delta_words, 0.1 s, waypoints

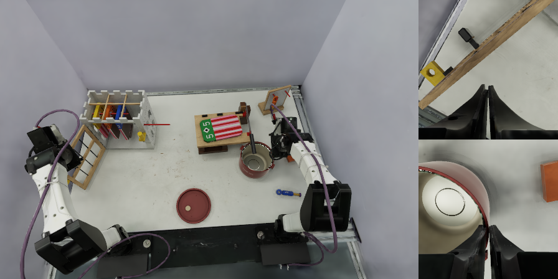R 272 890 428, -5 91 41, 100 4 3, 2. L -505 782 342, -35 82 45, 78 0 62, 0. Camera 995, -1 87 49, 100 1 0

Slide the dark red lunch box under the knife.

R left 5 up 1 away 29 tipaway 0 close 2 L down 1 tipaway 0 open 1
